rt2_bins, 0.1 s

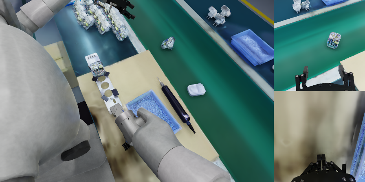R 208 -115 10, 0 0 -100, 99 14 0, 1. L 466 435 194, 77 -29 -57, -37 -93 -3, 71. Camera 170 -223 701, 21 42 -88, 90 -44 0

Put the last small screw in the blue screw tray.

0 127 128 132 127 129 128 255 128 128 128 128 128 128 0
